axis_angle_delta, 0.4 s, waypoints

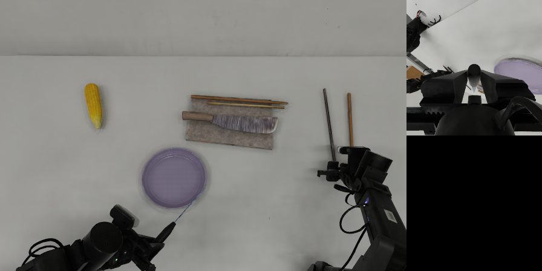R 336 -420 24, 62 -4 -79, 6 100 -1, 32. L 89 107 153, 26 -66 -70, 52 71 -48, 20. Camera -3 -10 892, 46 1 -89, 1 -100 -1

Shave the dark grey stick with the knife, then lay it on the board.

right position: 0.1 -0.1 -1.4; rotation: 0.82 0.54 0.19 0.1; gripper: 0.0
left position: 0.0 0.0 0.0; rotation: -0.84 -0.31 -0.44 0.1; gripper: 0.0
